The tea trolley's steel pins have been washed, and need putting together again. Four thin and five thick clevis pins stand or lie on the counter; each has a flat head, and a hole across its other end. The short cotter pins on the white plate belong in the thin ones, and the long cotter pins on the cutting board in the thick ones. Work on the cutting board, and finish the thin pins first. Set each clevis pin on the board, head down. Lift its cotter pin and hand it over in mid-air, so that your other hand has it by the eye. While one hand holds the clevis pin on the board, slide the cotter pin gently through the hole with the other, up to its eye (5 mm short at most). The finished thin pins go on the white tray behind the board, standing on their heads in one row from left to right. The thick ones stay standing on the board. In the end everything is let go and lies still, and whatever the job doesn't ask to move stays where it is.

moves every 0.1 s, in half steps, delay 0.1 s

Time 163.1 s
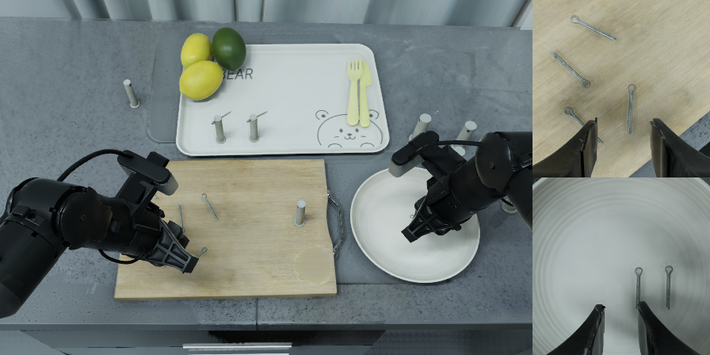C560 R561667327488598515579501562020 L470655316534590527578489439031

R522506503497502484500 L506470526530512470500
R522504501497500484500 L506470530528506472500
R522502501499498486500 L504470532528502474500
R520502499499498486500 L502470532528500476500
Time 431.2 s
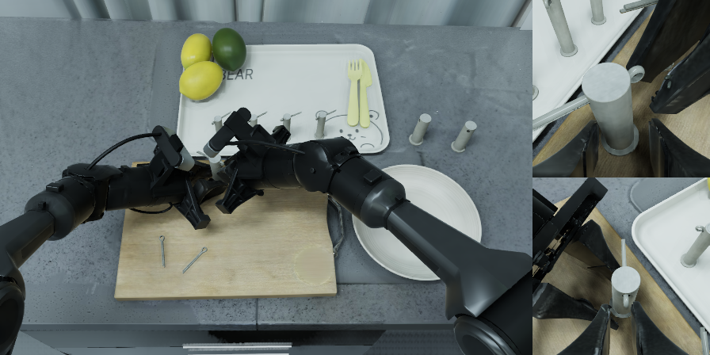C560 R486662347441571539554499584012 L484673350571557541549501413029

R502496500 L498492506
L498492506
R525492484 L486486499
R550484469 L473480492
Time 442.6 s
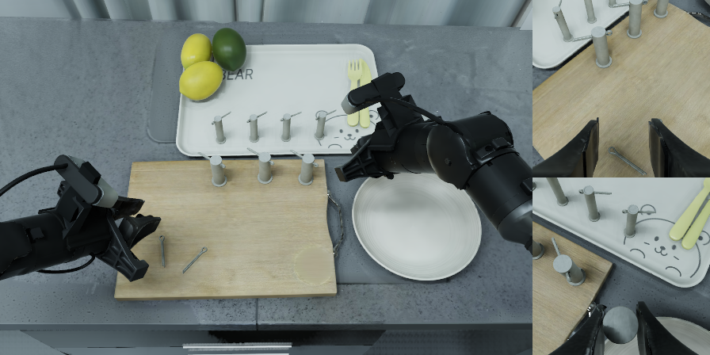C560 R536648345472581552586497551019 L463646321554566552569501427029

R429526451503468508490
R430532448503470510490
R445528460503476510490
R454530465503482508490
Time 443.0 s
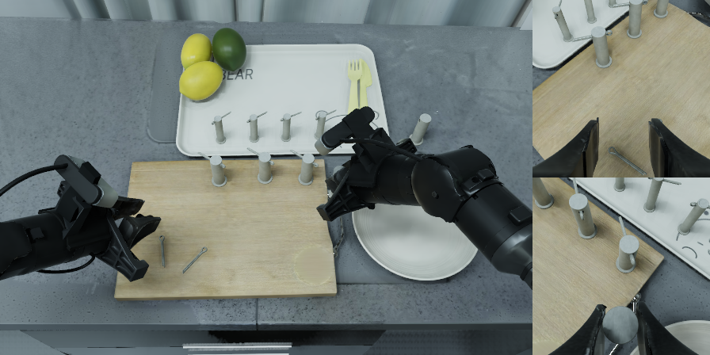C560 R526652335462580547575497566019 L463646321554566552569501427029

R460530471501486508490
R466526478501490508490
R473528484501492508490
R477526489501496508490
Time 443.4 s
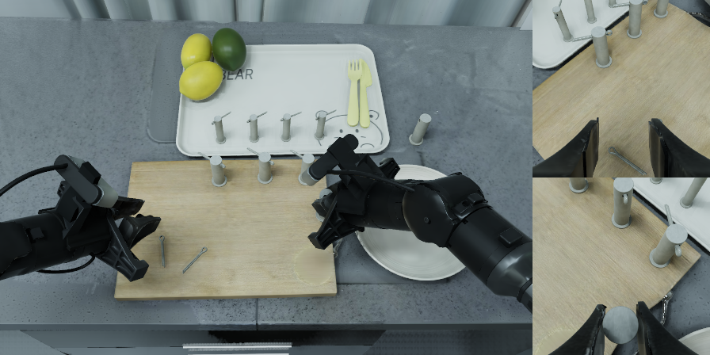C560 R522657329457579544568497573019 L463646321554566552569501427029

R479526491498496506490
R484524495498500506490
R486522499498500506490
R488522501496502506490
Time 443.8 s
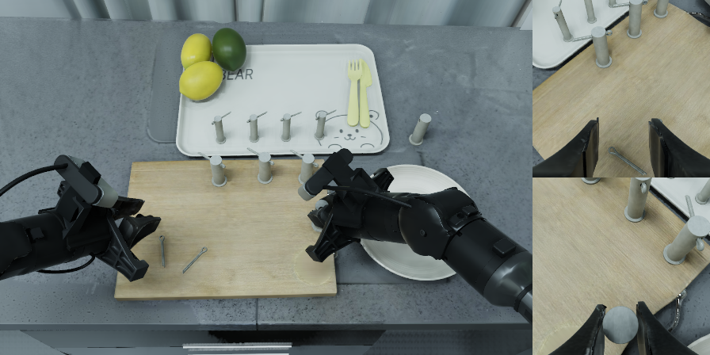C560 R521659327456578543566496575019 L463646321554566552569501427029

R488518501496502506490
R488520503496502506490
R488522505496502506490
R490520505496502506490
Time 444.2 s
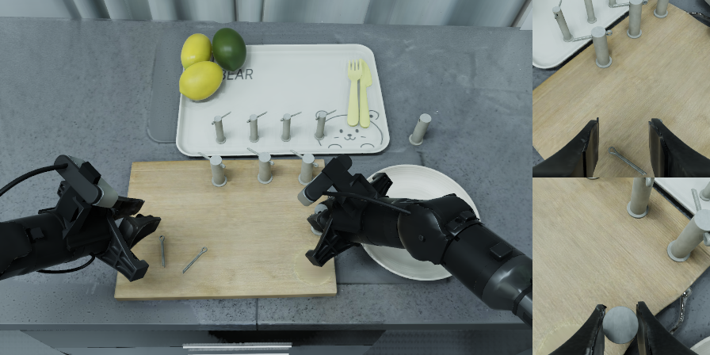C560 R521661327455578544566496575019 L463646321554566552569501427029

R490516505496504506490
R490516505494504506490
R490514507494504506490
R490512505494504506490
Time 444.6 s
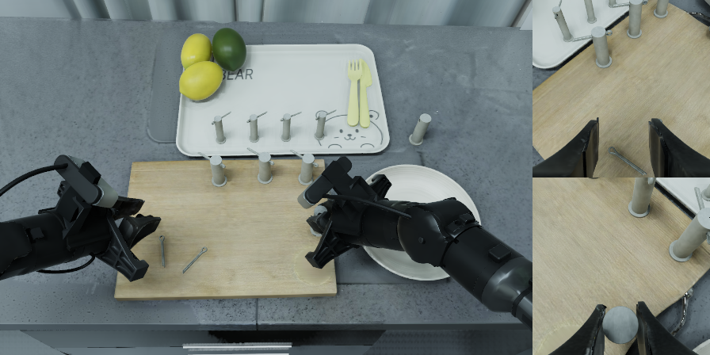C560 R520662327455578544566496575019 L463646321554566552569501427029

R492514505494504504490
R494512504496504504490
R496510504
R498506502
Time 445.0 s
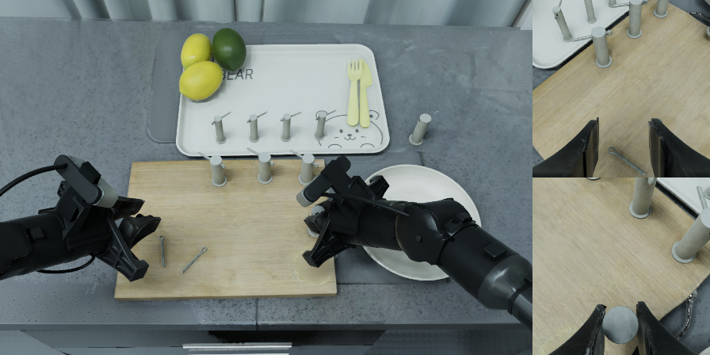C560 R519663327454577543567499574019 L463646321554566552569501427029

hold
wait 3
R500504500
R500508500
R500512500
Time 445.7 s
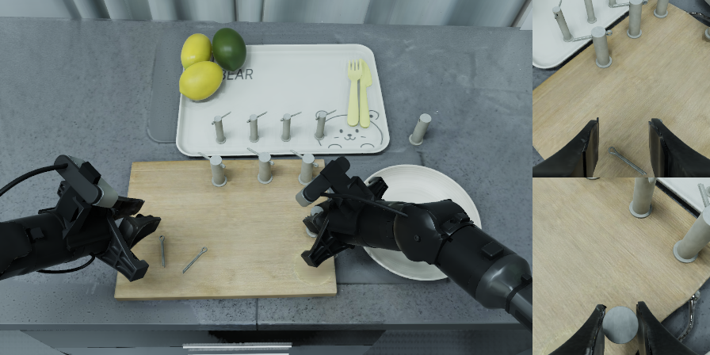C560 R519664327454577543567499574019 L463646321554566552569501427029

R500512500
R500512500
R500512500
R500508500
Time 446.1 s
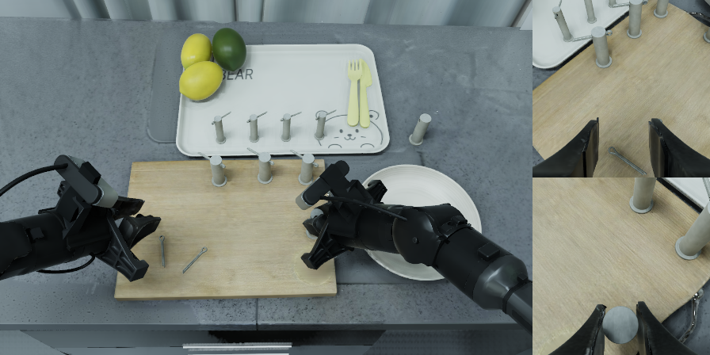C560 R519666327454577543567499574019 L463646321554566552569501427029

R500504500
R500504500
R500504498
R500504498
R500504498
R500504498
R500504498
R500504498
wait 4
R500502500498500498520
R500502500498500498520
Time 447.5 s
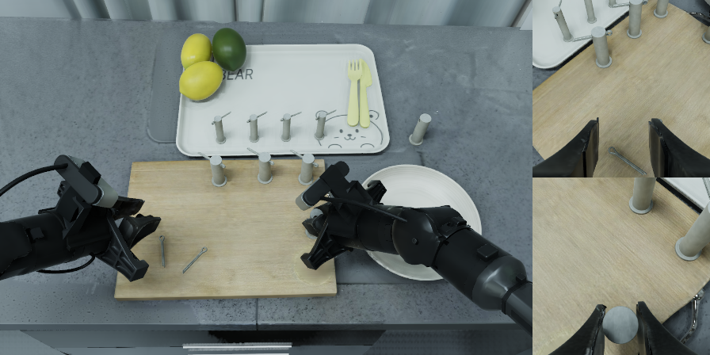C560 R519666327453577544567499574020 L463646321554566552569501427029

R500502500498498498516
hold
R500494498
R500494500
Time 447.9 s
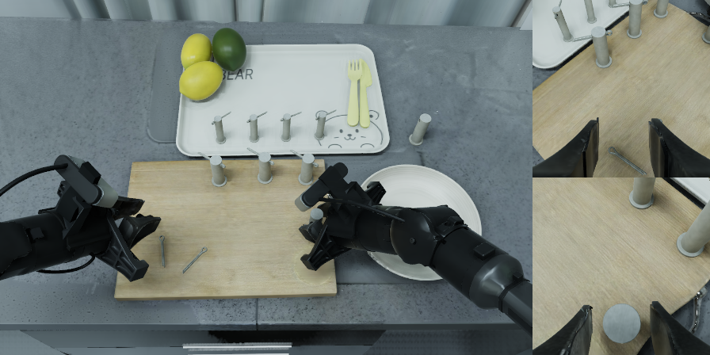C560 R519667327454578543567499574037 L463646321554566552569501427029

R498494502
R513470489 L514504495486504505500
R528450476 L527508488473508510500
R540434465 L533524484461508515500
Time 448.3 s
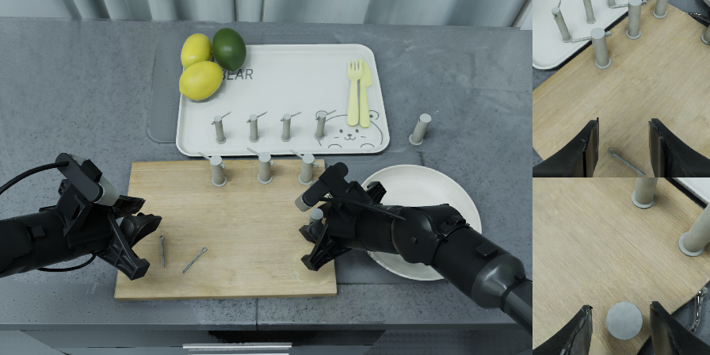C560 R521664326454578542566499575037 L465645321554569548568498426029

R544428463 L533540480455506519500
R554434468502504502500 L527550480458502525491
R564442474 L521552481460500529491
R549464485 L509536487474498524495
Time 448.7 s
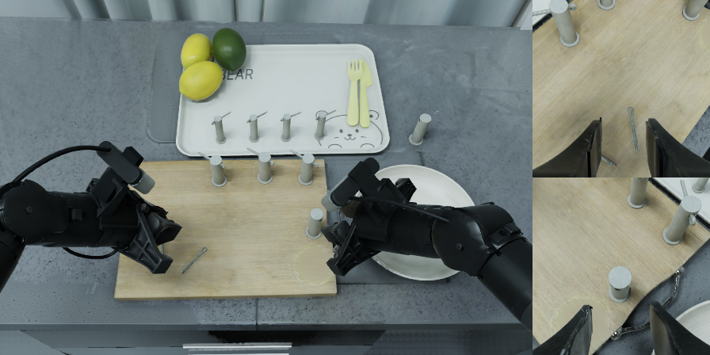C560 R528654321454577543567499574037 L470650318549582531566489426023

R549478491500502506500 L507536487476496528500
R552486495501502508500 L507540487476496532500
R540494495501500508500 L503532490482496525500
R534502492501500508500 L499536490484494531500
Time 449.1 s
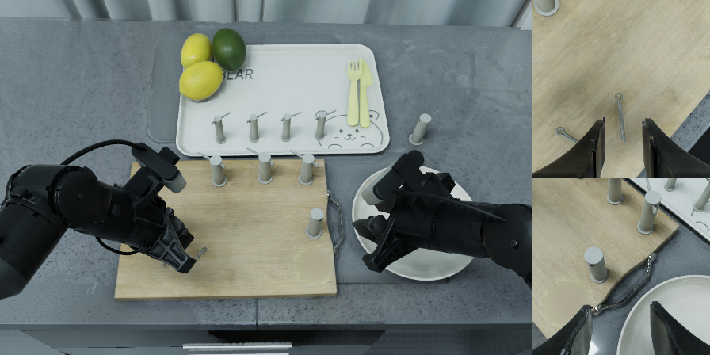C560 R537649320453575546568498573037 L473656317537591518569486429021

R534506492501500508500 L497538492486494535500
R526506492499500508500 L495532492488494531500
R520506493499500508500 L489530493492494531500
R515506491499500508500 L487526493494496528500
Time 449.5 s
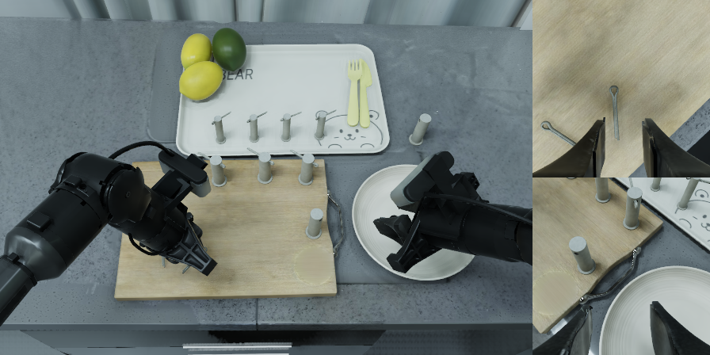C560 R543647320452573549569497573037 L476661316524596511573490432021

R513506491499500508500 L488524495496496528500
R509508491499500508500 L484522495496496526500
R508508493499500510500 L482518493497498522500
R508508493499500510500 L480516493499500522500
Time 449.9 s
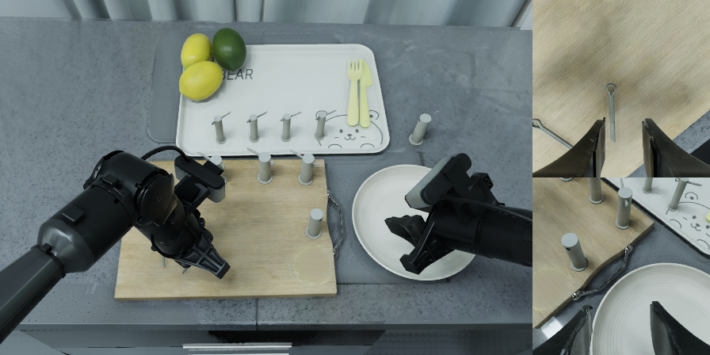C560 R546646320451570551569496572037 L476665315514599507576494435021

R508508493499500510500 L477514491499500520500
R505506492499500510500 L475514490499502518500
R499508492495500508500 L476508494499502514500
R493510492493498509500 L476506494501502512500
